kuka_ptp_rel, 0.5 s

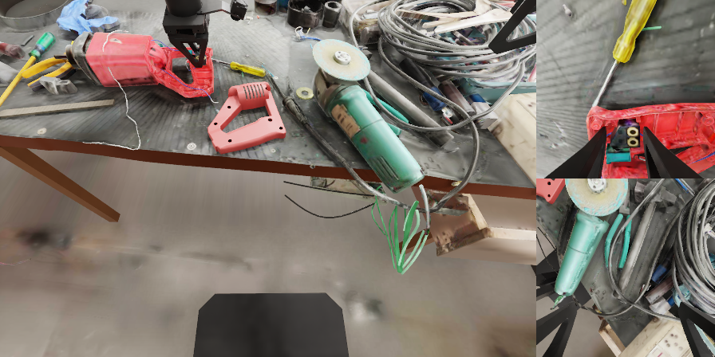R joints -84 65 66 -110 -96 5 88, 513 -269 182, 23 27 -94, 76 -65 0, 99. L joints 96 -23 -112 56 83 -52 -64, 676 160 33, 5 1 -100, -100 -7 -5, 35. Torso joints 12. Base. Camera 217 25 329, 50 -1 -87, -1 -100 1

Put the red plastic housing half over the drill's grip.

L: PTP_REL {A1 1.54, A2 0.00, A3 0.00, A4 0.00, A5 2.05, A6 -0.90, A7 -2.30}
L: GRIP(35.4)
